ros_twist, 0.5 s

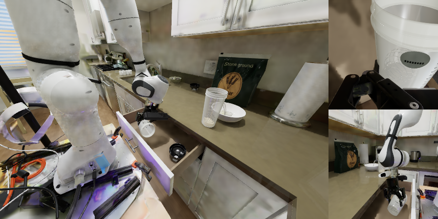R 287 96 409, -24 32 -92, -92 22 32, 75. Camera 35 -418 855, 55 66 -51, 77 -64 0

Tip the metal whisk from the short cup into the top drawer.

twist: {linear: {x: 0.021, y: 0.016, z: 0.004}, angular: {x: 0.62, y: -0.23, z: -0.16}}
gripper: {position: 0.036}
